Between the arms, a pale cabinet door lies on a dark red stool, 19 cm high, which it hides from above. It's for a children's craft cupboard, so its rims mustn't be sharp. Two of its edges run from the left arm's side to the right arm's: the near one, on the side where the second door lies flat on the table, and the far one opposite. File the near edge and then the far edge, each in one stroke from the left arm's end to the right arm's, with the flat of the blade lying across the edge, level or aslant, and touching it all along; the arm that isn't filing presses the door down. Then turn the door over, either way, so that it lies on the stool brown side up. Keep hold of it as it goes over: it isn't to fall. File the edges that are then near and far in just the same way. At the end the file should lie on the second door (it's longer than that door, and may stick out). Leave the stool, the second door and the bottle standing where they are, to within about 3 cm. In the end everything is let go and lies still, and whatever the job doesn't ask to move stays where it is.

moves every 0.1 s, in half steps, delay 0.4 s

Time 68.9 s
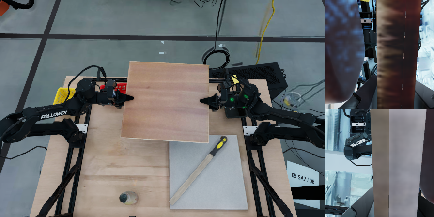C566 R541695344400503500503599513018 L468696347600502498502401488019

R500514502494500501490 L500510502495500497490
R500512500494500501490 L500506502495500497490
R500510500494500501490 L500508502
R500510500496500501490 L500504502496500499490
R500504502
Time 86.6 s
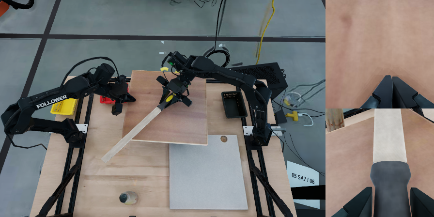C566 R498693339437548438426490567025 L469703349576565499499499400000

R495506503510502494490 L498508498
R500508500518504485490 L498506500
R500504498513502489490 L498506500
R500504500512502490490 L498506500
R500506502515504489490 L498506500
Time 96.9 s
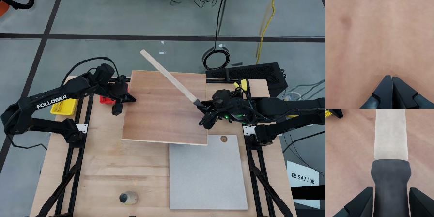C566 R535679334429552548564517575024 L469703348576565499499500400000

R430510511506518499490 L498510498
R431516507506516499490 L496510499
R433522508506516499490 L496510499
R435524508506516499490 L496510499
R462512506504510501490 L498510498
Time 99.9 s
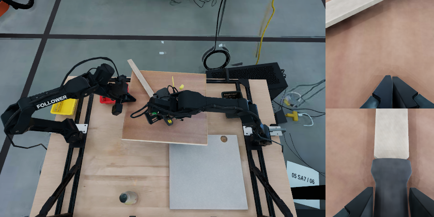C566 R498697338466584542585508552024 L469703348576565499499500400000

L498510500
R500504500496500499490 L498510500
R500510500495498497490 L498510498
R500508498 L496510499
R500506498 L496510499
R504502501 L496510499
R507500506498502500490 L498510500
R514500509497504497490 L498510498
R520502513495504497490 L498508500
R525500516495506497490 L496510499
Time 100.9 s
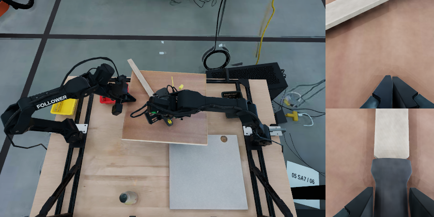C566 R498698338467585540585508552024 L469703348576564499499500400000

R527500516495506497490 L498508500
R529502517495506495490 L496510499
R531500519495504497490 L496510499
R531500517495504497490 L498510500
R533502520495506497490 L498510500
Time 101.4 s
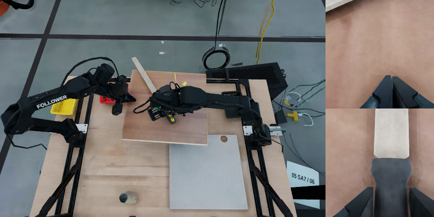C566 R503698341471587538587508549024 L469703348576564499499500400000

R533502518495506497490 L498510500
R533502518495506497490 L496510499
R533502518497504497490 L496510499
R535504518497504497490 L496510499
R535504518497504497490 L498512500
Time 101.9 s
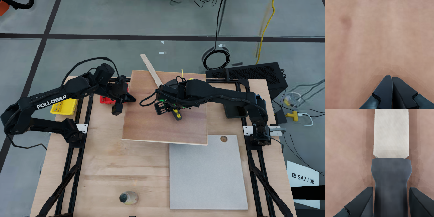C566 R510697346475590536589507544024 L469703348576565499499500400000

R537502518497506497490 L498510500
R537504517497506497490 L497510497
R537504518 L496510499
R539504519497504497490 L498508500
R539504517495504497490 L498510500
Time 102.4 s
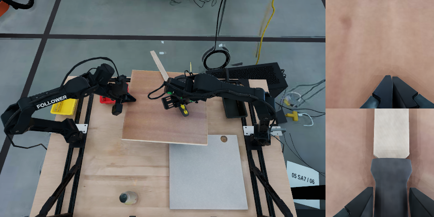C566 R519698350478591534591507540024 L469703348576564499499500400000

R540504515495504497490 L498508500
R539506517497504497490 L496510499
R539506517497504497490 L496510499
R542504515497504497490 L498508500
R544504516495504497490 L498510498
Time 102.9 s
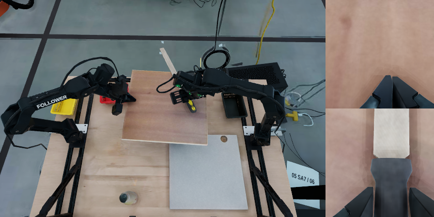C566 R529698355481593532593506536024 L469703348576565499499500400000

R544506516495504497490 L496510499
R544506516496504499490 L496510499
R546506514497504497490 L496510499
R544506514495504497490 L498510500
R544504516495504497490 L498510500
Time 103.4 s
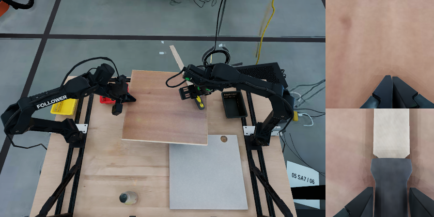C566 R539699359484594529595506532024 L469703348576565499499500400000

R542504513495504497490 L498508500
R537504510 L497510497
R529506507 L498508500
R523504505496500499490 L498510500
R520502504 L496510499
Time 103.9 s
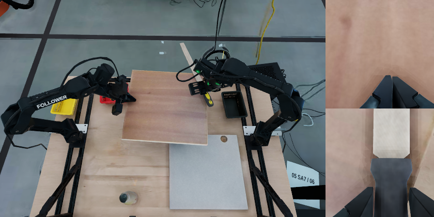C566 R550699363487596526596505528024 L469703348576564499499500400000

R516504503498502500490 L496510499
R514504503 L496510499
R512504503 L498508500
R508502502 L498510500
R508502500498500498490 L498508500
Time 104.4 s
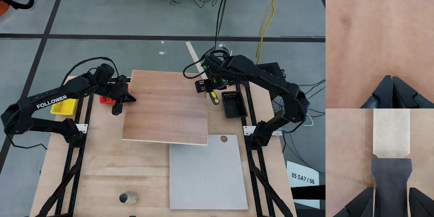C566 R556699365488596525596505527024 L469703348576564499499500400000

R510502502 L498508500
R510500502 L496510499
R506502499498500500490 L496510499
L496510499
L498510498
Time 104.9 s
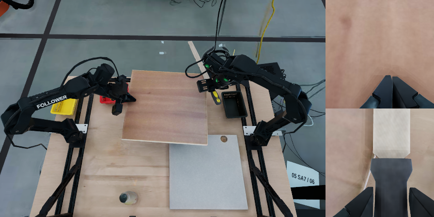C566 R558700365489596524596505526024 L469703348576565499499500400000

L498510498
L496510499
L496510499
L496510499
L498508500
L498508500
R500500500502502500490 L498508500
R500500502506502501490 L498510500
R500496502516500503490 L496510499
R500494502523502507490 L496510499
R499490504529504508490 L498510500
R499490506533504509490 L498510498
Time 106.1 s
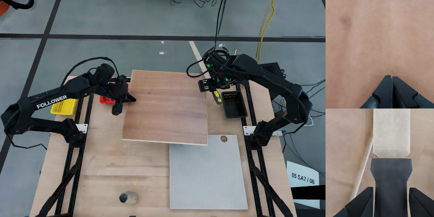C566 R559700366489596525596504526024 L469703348576565499499500400000

R499488504535504510490 L496510499
R500488502535504510490 L496510499
R499486504534504512490 L496510499
R499486504534502512490 L498508500
R499488504535504510490 L498508500
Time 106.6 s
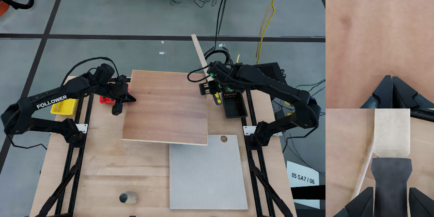C566 R559699366484587547596504527024 L469703348576564499499500400000

R500488502535504510490 L498510500
R500488502535504510490 L496510499
R500486502532504511490 L496510499
R500472490519490508490 L498510500
R505456479507476506490 L498508500
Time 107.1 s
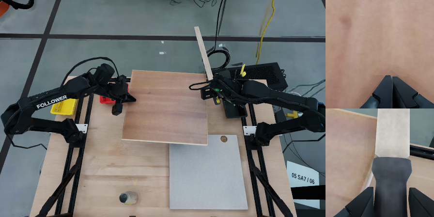C566 R559697366478568570596504526024 L469703348576565499499500400000

R505454470501466504490 L496510499
R505462466501464504490 L498508500
R504468464503462507490 L498508500
R504470462505462505490 L496510499
R502476462505462505490 L497510497
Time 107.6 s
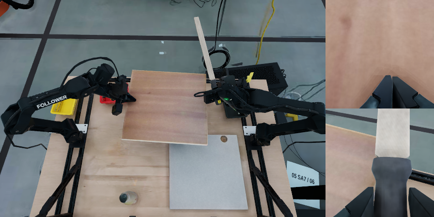C566 R559690363465556575592505539023 L469703348576565499499500400000

R500476461505462505490 L498510500
R500482461505462503490 L498510500
R499484461507464506490 L498508500
R497492458505464503490 L496510499
R497492456505462503490 L496510499
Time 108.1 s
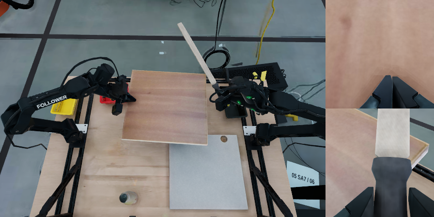C566 R560684353440554559574508567023 L469703348576564499499500400000

R495496456503462503490 L498510498
R494498456503462505490 L498510500
R494502454503462505490 L496510499
R496502454503462505490 L496510499
R496504452503462505490 L498510498
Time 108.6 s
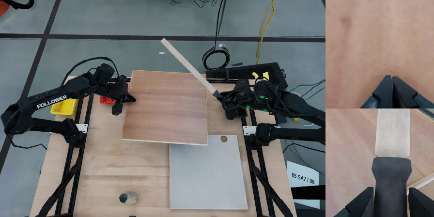C566 R559683343423551538548507588023 L469703348576564499499500400000

R496506452503462505490 L498508500
R496510452503462505490 L496510499
R496510452505462507490 L496510499
R498514452505462507490 L498508500
R500514453505462507490 L498510500
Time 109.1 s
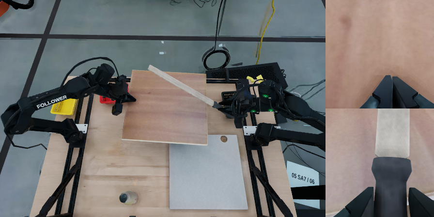C566 R558685332413548511517508598023 L469703348576564499499500400000

R502518453502462509490 L498510500
R504520454504462509490 L497510497
R506524454504464509490 L497510497
R506524454504464511490 L496510499
R506530456504464511490 L498508500
